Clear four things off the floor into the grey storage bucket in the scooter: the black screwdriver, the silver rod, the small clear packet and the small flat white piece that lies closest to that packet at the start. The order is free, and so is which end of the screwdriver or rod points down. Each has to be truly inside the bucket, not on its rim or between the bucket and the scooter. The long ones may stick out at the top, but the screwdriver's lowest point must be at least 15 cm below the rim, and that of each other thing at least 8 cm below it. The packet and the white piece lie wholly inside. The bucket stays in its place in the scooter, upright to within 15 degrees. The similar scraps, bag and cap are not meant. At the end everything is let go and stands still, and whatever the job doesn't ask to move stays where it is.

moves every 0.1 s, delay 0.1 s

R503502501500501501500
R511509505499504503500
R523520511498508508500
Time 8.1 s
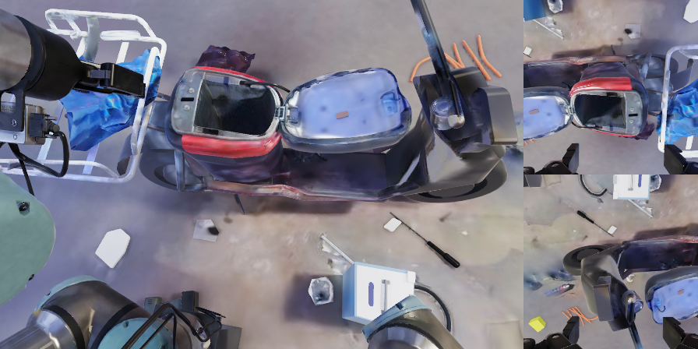C563 R602594305509588546402501518087 L436589332510587548402501518088

R539535517496514513500
R554552522494520518500
R567571526492526522500
R576590527490531526500
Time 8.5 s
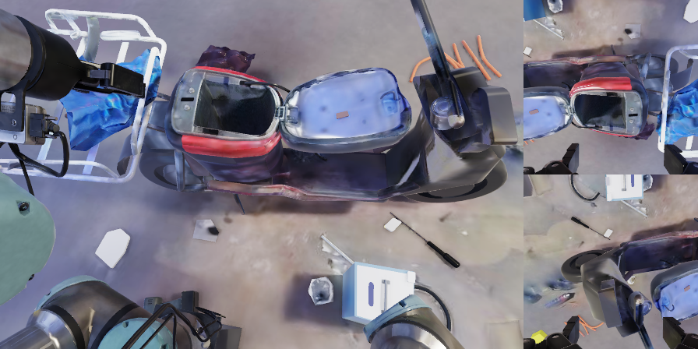C563 R610601309505590542404492528087 L436589332510587548402501518088

R582610526488536529500
R564590519490529523500
R563605516488531524500
R561620511486534526500
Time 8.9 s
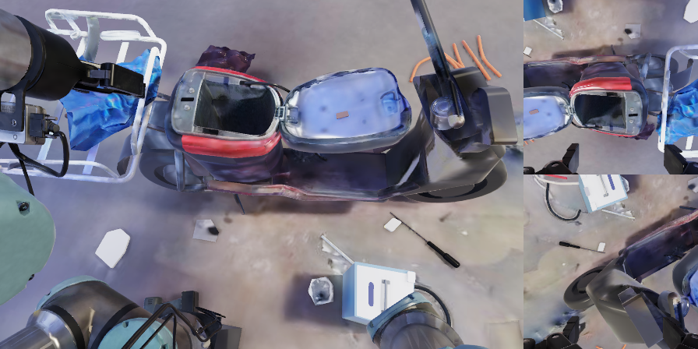C563 R627623316495594534418477553087 L436589332510587548402501518087

R547599507488528521500
R546618503486532523500
R541633497483535525500
R531609496486529520500
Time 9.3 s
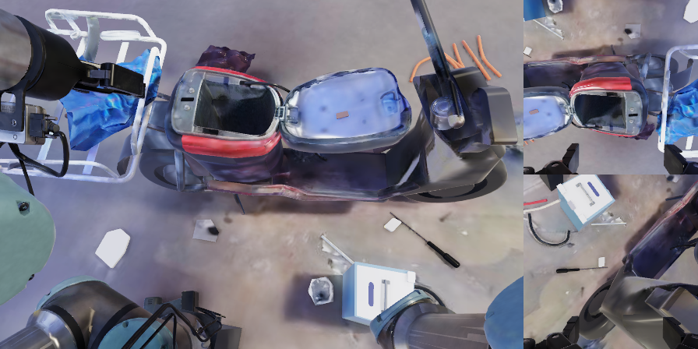C563 R640649319485595526440471574087 L436589332510587548402501518087

R526626491484532522500
R517638484481534524500
R511611486485528519500
R503623480482530520500
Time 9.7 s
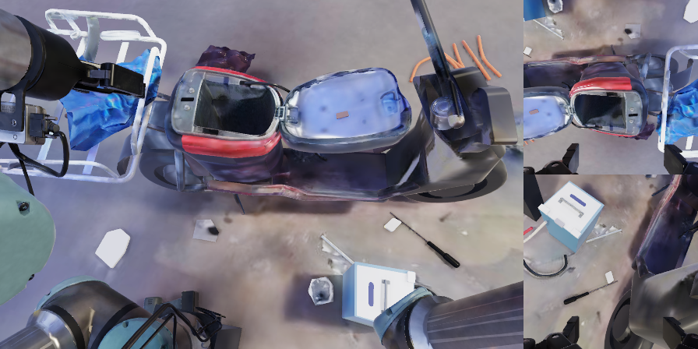C563 R647678317473595518467474591087 L436589332510587548402501518087

R494628475481531521500
R493602479484525516500
R485607475483526517500
R479605472482525517500
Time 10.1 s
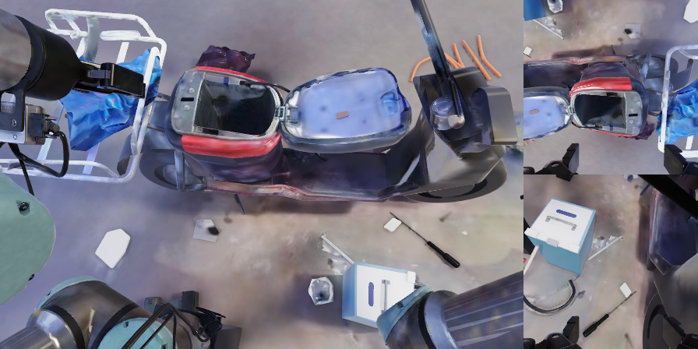C563 R648707313462592512494485599087 L436589332510587548402501518087

R473605470481525517500
R470598470482524516500
R470583473484520513500
R476562479488515510500
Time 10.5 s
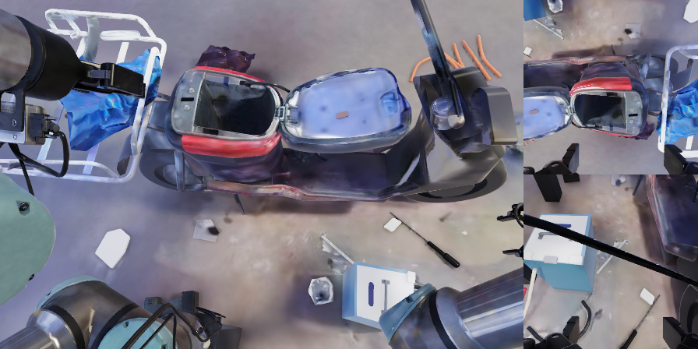C563 R643731306452588507515500599087 L436589332510587548402501518087

R483540486492510506500
R490523492495506504500
R494512496498503502500
R497506498
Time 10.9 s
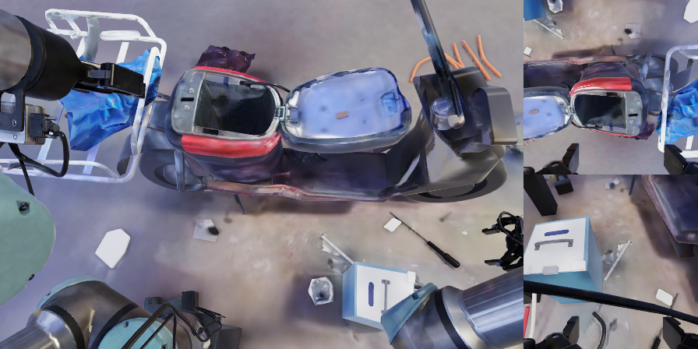C563 R638742302448585505525510596087 L436589332510587548402501518087

R498503499
R499502499
hold
hold
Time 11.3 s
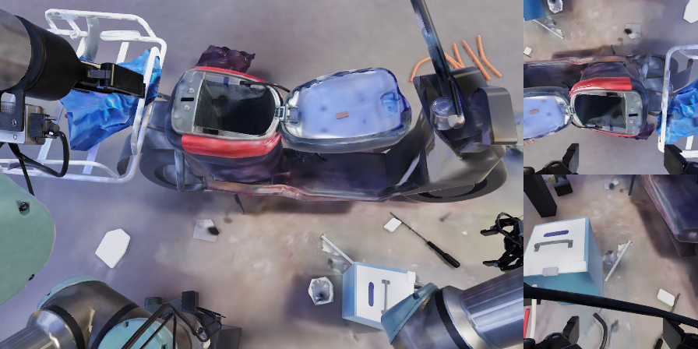C563 R638743302447585505525510596087 L436589332510587548402501518087

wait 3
R502503503
R506513511500503499500
R512528523501506499500
R519546538503510499500
R523566551504514499500
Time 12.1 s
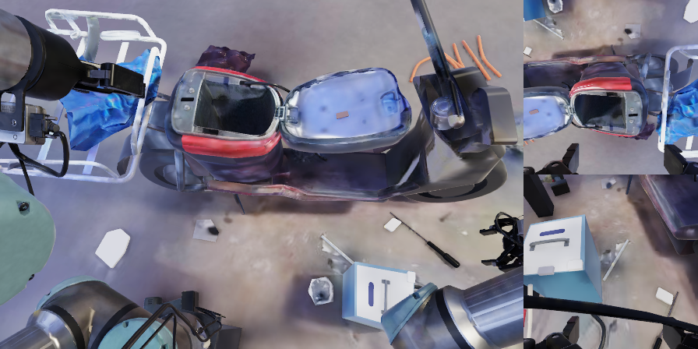C563 R639747304447585506528510596087 L436589332510587548402501518087

R523586563506517500500
R520604572507520501500
R514585557506516501500
R507595560507517502500
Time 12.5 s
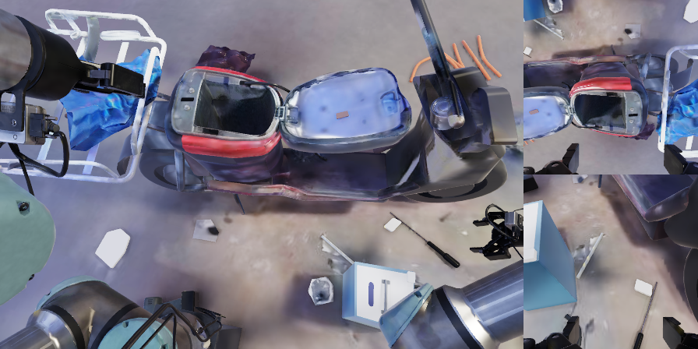C563 R644765317449584517540506591087 L436589332510587548402501518087

R497603561508518503500
R487617564509520504500
R486595550508516504500
R475600547508516505500
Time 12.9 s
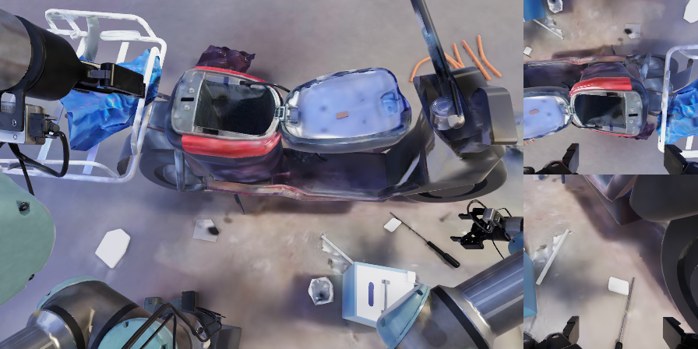C563 R644789332450582530553502585087 L436589332510587548402501518087

R464601542509516507500
R452605539509516508500
R442605533510516509500
R437597526509515510500
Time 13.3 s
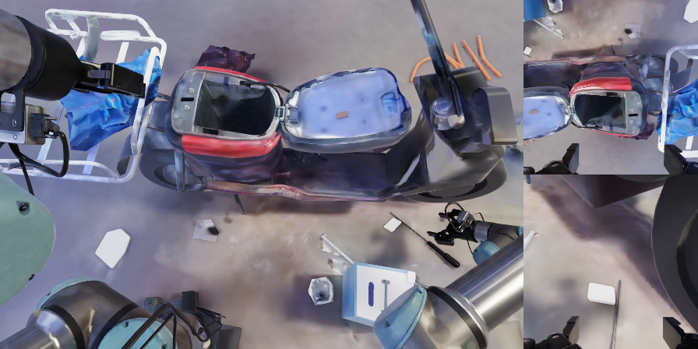C563 R636814342451577542564499577087 L436589332510587548402501518087

R437583518508512509500
R443566511507510508500
R456547506505507506500
R470530503504504504500
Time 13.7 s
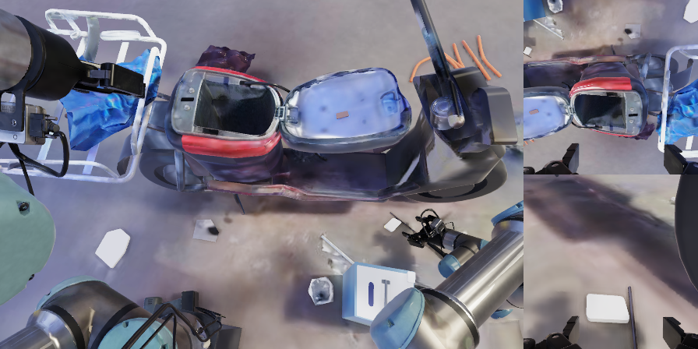C563 R622835347451570552572500569087 L436589332510587548402501518087

R482517502502502502500
R491508501
R496504501
R498502501
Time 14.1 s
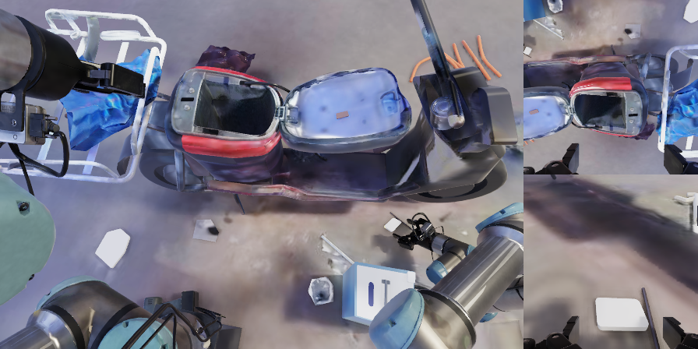C563 R616840347450567555574500567087 L436589332510587548402501518087

hold
hold
hold
hold
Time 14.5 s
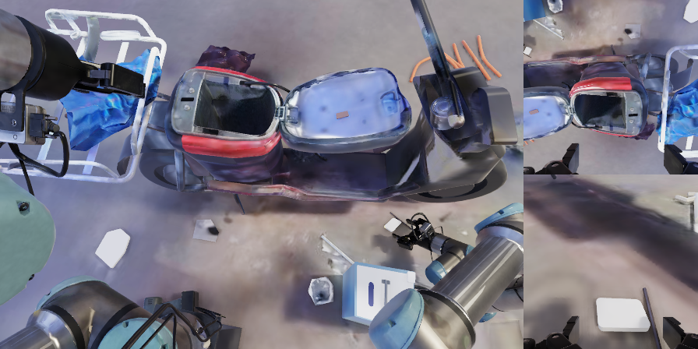C563 R615841347450567555574500567087 L436589332510587548402501518087

hold
R490502514501501501500
R468506541502500502500
R455508553503500503500
R459507547503500503500
R470505533
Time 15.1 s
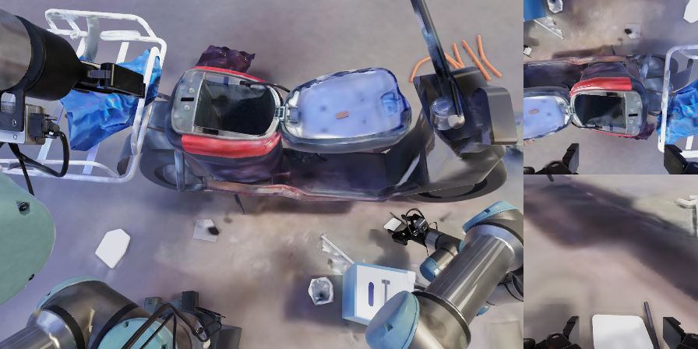C563 R610842354450566556574500567087 L436589332510587548402501518087

R482502518
R491501509
R496500504
R498500502
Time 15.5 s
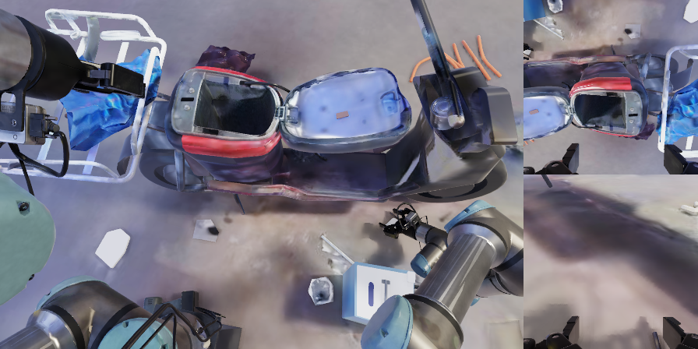C563 R604843360449564557574500567087 L436589332510587548402501518087

hold
hold
hold
R501501499500500499460
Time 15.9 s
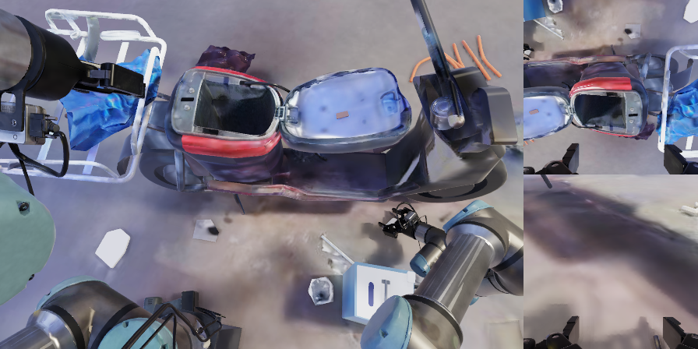C563 R604843361448564557574500567087 L436589332510587548402501518087

R501502499500500499460
R501503499500500500460
R500504499
R500504499500500500460
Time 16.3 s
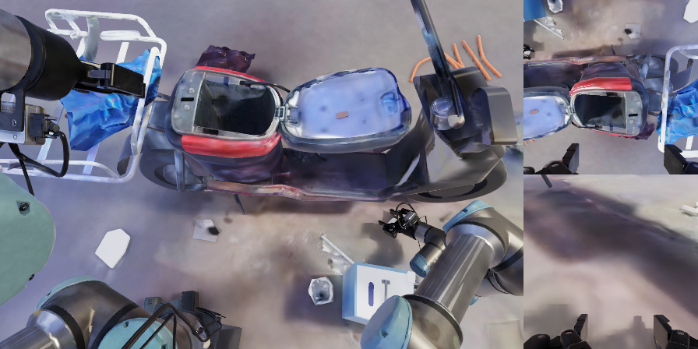C563 R604843361449564557574500567064 L436589332510587548402501518087

R501504499500500500460
R501503500500500500469
R501503500500500500469
R501503500500500500482
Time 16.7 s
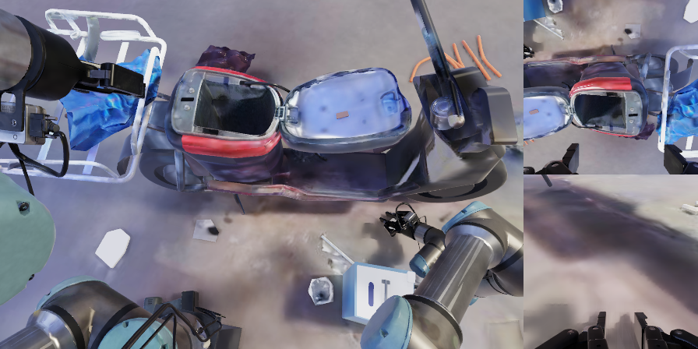C563 R604844360449564557574500567026 L436589332510587548402501518087

R501503500
R500503500
R500502500
R500502500
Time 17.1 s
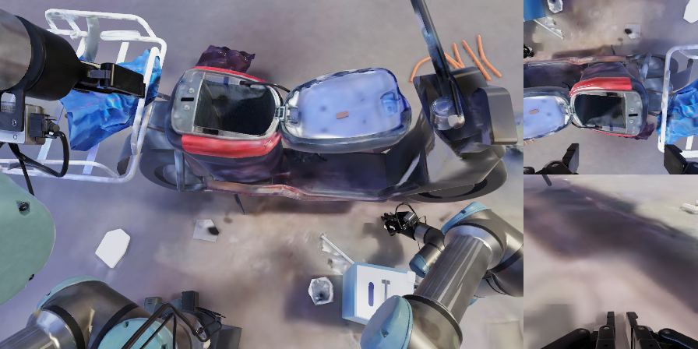C563 R604844361449564557574500567015 L436589332510587548402501518087

R500502499
R500502499
R500502499
R501502500
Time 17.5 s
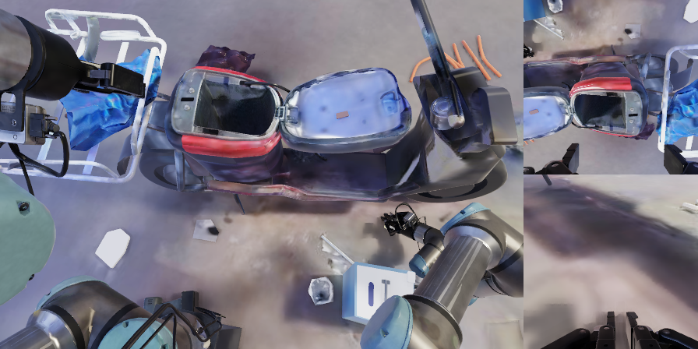C563 R604845360449564557574500567015 L436589332510587548402501518087

R501502500
R501502500
R501502500
R501502500
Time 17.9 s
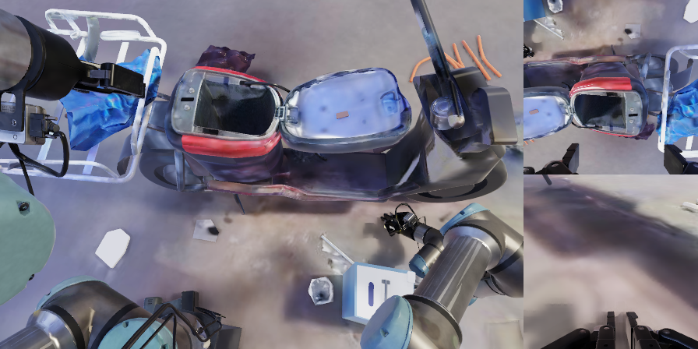C563 R604845360449564557574500567015 L436589332510587548402501518087

R501502500
R501502500
R501502500
R501502500
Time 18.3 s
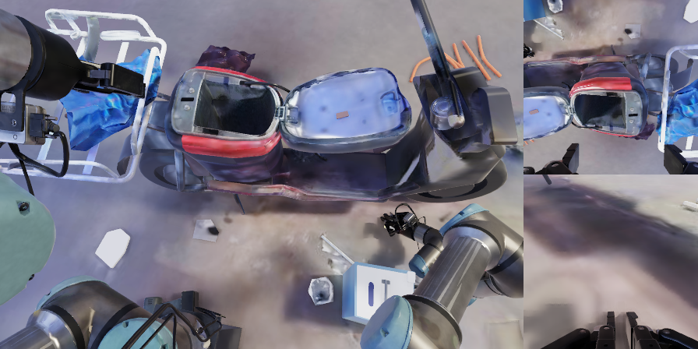C563 R604846360449564557574500567015 L436589332510587548402501518087

R500502499
R500502499
R500502499
R500500500
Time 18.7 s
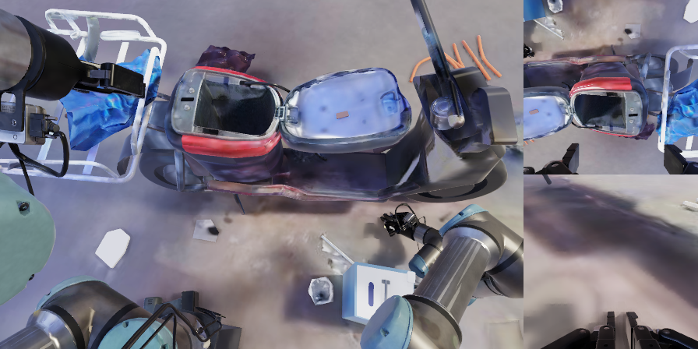C563 R604846361449564557574500567015 L436589332510587548402501518087

hold
R500499499
R500498500
R499497500
R500496500
R500496501
R501496501
R501497501
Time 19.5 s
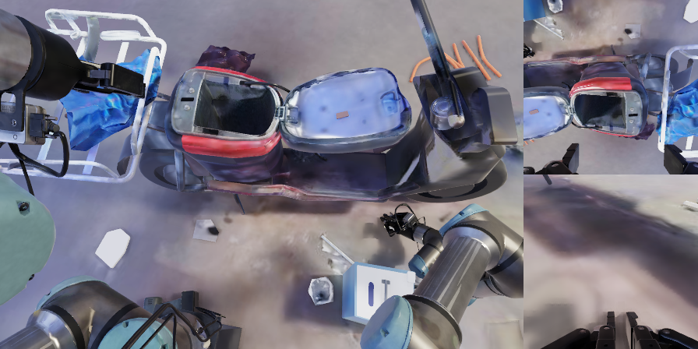C563 R603846360448564557574500567015 L436589332510587548402501518087

R501498501
R502498501
R502499501
R501499501
hold
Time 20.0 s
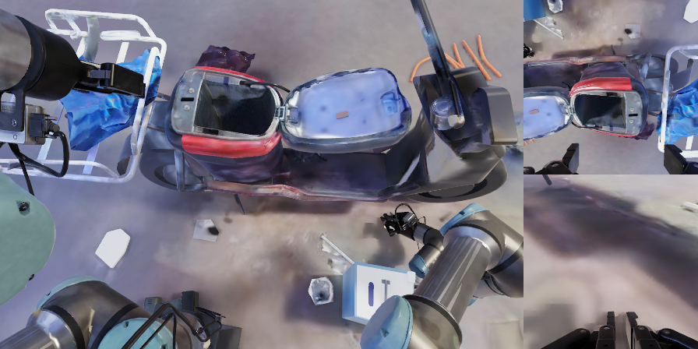C563 R604845360449564557574500567015 L436589332510587548402501518087

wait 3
R504499496
R509497492
R509497492
R510498489499501499500
R509499488498501498500
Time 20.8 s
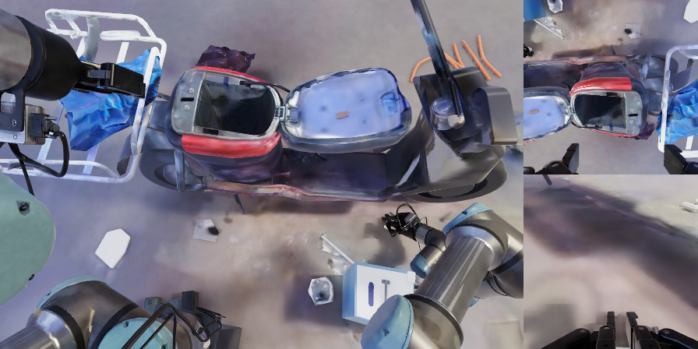C563 R605845359449564557574500567015 L436589332510587548402501518087

R510500485497501497500
R511500482496502496500
R511500481495502496500
R512500479495502496500
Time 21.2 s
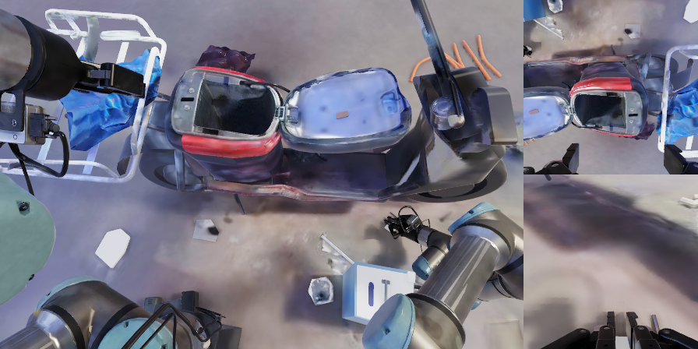C563 R607845356451566556575500566015 L436589332510587548402501518087

R512501478495502496500
R512501478495502496500
R512501479495502496500
R512500478494502496500
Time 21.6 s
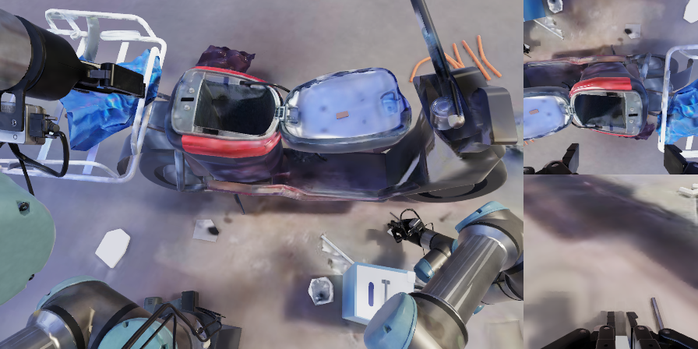C563 R610845351454570554576500565015 L436589332510587548402501518087

R512500478494502495500
R512500477494503495500
R512500477494503495500
R510500481495502496500
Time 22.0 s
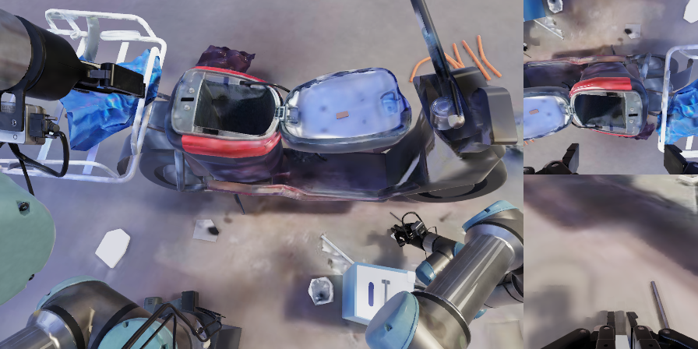C563 R613845346458575551577500564015 L436589332510587548402501518087

R510501480495502496500
R510501480495502496500
R510501479495502496500
R510501477494502496500
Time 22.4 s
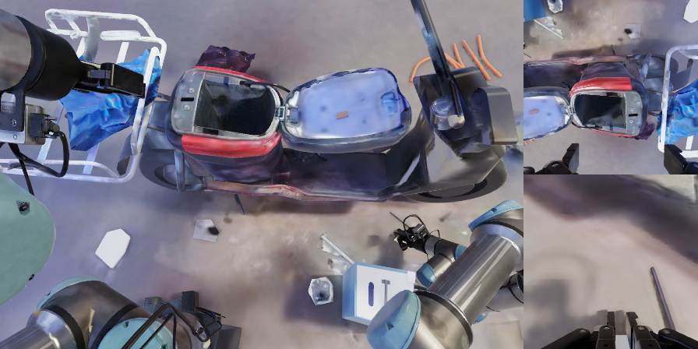C563 R615845342461578549578500562015 L436589332510587548402501518087

R509500480495502497500
R510500479495502496500
R510500479495502496500
R510500478494502496500
